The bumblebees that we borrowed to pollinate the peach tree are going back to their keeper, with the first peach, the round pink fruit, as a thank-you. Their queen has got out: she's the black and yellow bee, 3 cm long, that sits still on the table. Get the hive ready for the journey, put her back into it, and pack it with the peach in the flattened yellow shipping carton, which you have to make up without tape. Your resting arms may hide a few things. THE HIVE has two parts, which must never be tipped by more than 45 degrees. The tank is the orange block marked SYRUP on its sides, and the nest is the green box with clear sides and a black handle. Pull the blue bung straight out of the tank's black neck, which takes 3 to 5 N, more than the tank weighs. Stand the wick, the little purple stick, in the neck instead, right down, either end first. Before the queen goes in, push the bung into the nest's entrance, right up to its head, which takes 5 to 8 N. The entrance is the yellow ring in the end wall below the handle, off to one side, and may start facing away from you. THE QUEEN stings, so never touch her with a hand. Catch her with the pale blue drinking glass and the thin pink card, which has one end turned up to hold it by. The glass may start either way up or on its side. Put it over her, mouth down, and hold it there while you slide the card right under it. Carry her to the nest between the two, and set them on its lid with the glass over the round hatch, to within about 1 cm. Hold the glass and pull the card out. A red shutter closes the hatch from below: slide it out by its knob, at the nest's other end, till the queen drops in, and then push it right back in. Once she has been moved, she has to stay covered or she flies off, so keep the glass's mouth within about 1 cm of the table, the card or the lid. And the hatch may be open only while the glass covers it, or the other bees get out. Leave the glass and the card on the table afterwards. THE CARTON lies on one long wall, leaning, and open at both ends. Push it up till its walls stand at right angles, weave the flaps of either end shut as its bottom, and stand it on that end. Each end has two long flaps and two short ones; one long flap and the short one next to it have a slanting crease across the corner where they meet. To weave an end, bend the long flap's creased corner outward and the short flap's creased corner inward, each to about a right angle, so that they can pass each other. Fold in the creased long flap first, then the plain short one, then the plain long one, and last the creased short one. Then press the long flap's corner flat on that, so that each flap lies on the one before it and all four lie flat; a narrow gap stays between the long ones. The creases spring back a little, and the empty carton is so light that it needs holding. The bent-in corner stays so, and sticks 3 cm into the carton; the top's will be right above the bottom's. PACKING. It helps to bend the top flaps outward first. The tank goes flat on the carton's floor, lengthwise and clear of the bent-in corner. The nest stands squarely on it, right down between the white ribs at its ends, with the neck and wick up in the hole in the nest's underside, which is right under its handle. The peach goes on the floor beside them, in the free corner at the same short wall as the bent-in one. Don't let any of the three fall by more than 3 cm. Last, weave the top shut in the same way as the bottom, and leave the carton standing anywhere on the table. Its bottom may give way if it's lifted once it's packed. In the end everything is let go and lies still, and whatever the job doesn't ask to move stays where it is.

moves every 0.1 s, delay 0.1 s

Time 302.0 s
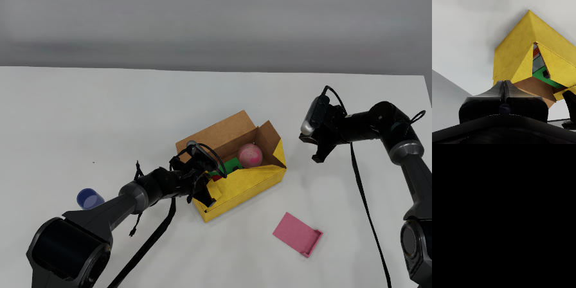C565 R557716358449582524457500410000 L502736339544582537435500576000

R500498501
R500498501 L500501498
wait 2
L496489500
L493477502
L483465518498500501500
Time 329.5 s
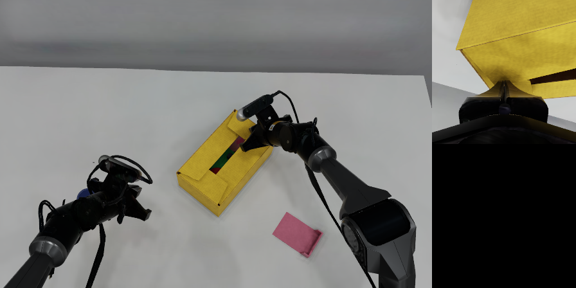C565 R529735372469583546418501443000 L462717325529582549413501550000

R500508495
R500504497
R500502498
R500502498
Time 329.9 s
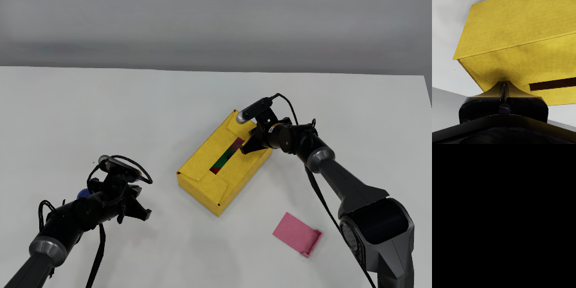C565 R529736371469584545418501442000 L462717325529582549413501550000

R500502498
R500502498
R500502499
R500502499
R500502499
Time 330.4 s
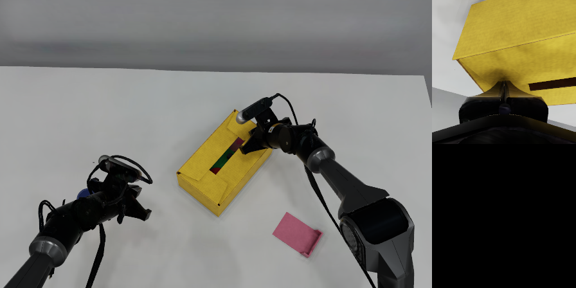C565 R529736371469584545418501442000 L462717325529582549413501550000

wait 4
R500486499 L500500500500500500520
R500471499 L500500500500500500520
R503466496500501500514 L500500500500500500534
R505462495503501500506 L500500500500500500521
R512461490507503501507 L500500500500500500531
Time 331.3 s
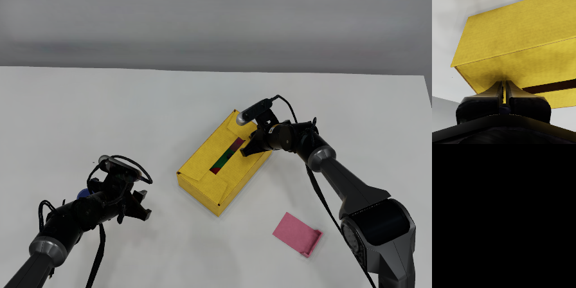C565 R530735367470587539418498442008 L462717325529582549413501550039

R518464482508505501500 L500500500500500500521
R520468482508505502505 L500500500500500500511
R521468483509506502511
R522467483509506503510
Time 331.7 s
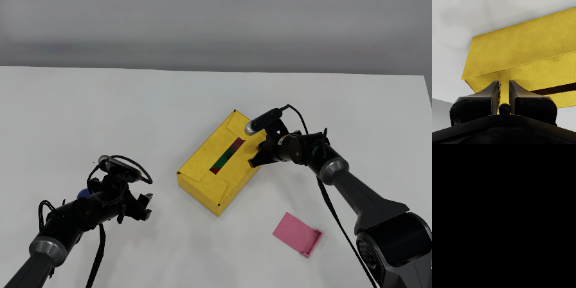C565 R536731356473588539416498445015 L462717325529582549413501550059

R523467483510507503505
R524468482510507503510
R525469481510507503510
R524470483510507502506
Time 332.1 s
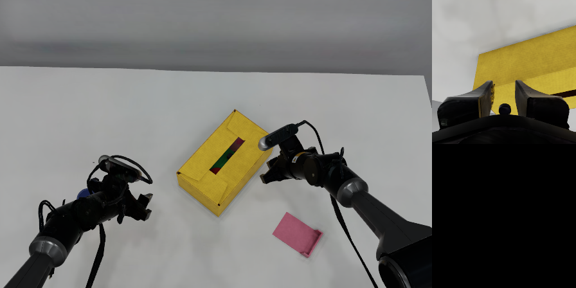C565 R543728346474587541414498449027 L462717325529582549413501550059

R525470482509507502511
R525470481509507502510
R525471482509507502505
R524472481510507503510
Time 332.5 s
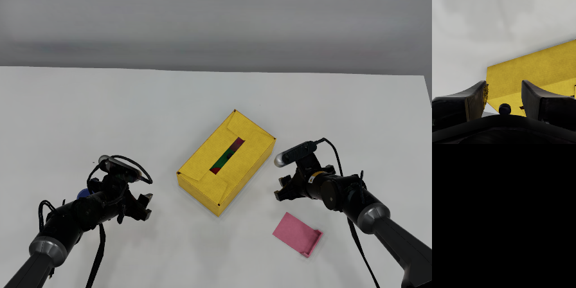C565 R551725335477587543411499455040 L462717325529582549413501550059

R524472481510507503510
R523473483510506502506
R516475492509504502500
R513477495509504502510
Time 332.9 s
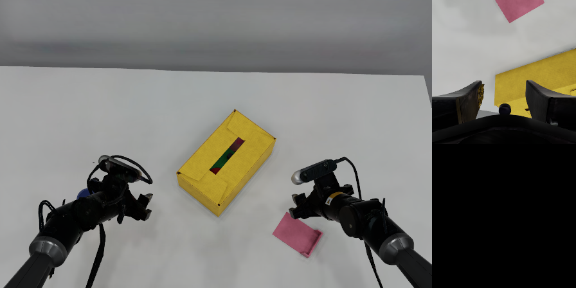C565 R558722325479586546408499460050 L462717325529582549413501550059

R512478496508504502510
R512480495508503501505
R511481497507503501500
R509482498507503501500
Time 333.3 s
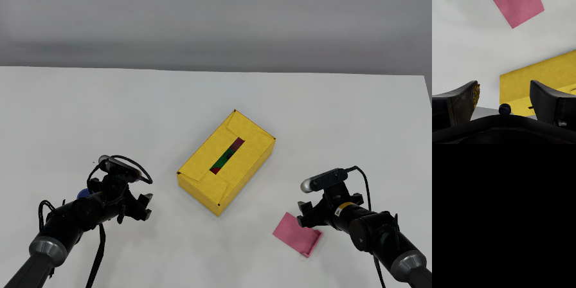C565 R562720320480585548407499463059 L462717325529582549413501550059

R508482500506503501500
R507483501506502501500
R507483501506502501500
R507484500507502501500
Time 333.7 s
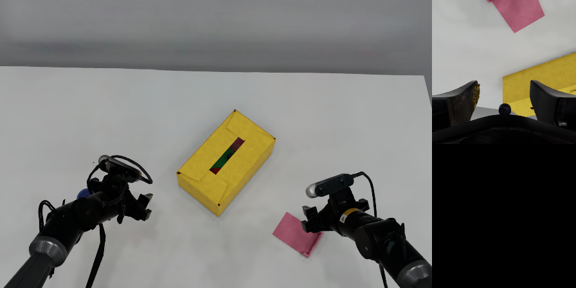C565 R564719318481585549406500465059 L462717325529582549413501550059

R506484501507502501500
R505485504507501501500
R503484507506501501500
R502485508506501501500
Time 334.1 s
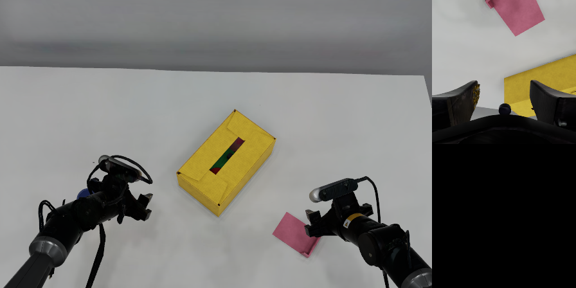C565 R565718316482585549406500466059 L462717325529582549413501550059

R501484508506501501500
R501484509507501502500
R500484509507501502500
R500486509506500501500
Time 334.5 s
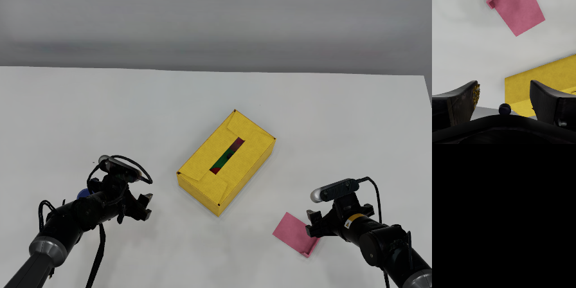C565 R566717316482585550406500466059 L462717325529582549413501550059

R499489508505500501500
R499492507504500501500
R500495504
R500498502
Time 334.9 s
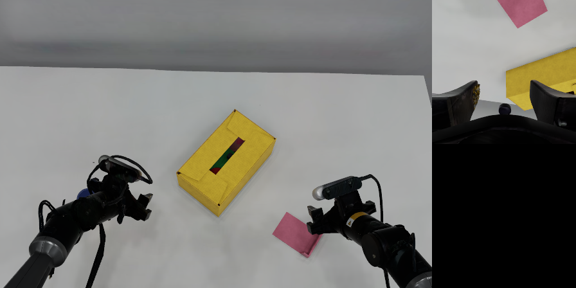C565 R566715317481583553406500466059 L462717325529582549413501550059

hold
hold
hold
hold
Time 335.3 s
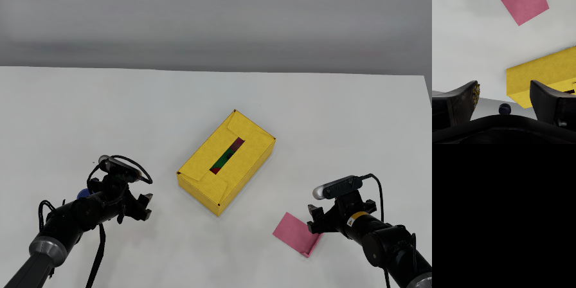C565 R566715318481582554406501466059 L462717325529582549413501550059

hold
hold
hold
hold
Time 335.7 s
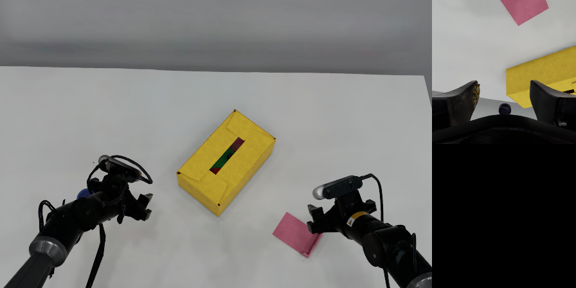C565 R566715318481582554406501466059 L462717325529582549413501550059

hold
hold
hold
hold
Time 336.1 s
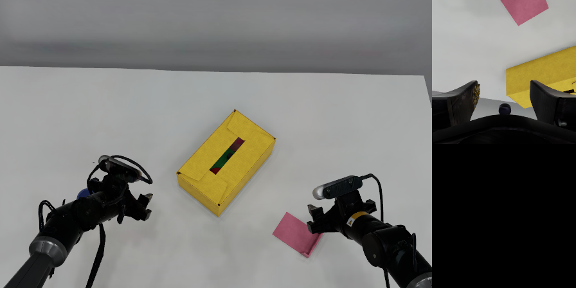C565 R566715318481582554406501466059 L462717325529582549413501550059

hold
hold
hold
hold
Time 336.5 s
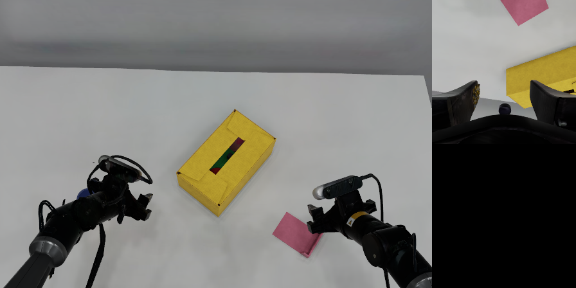C565 R566715318481582554406501466059 L462717325529582549413501550060

done
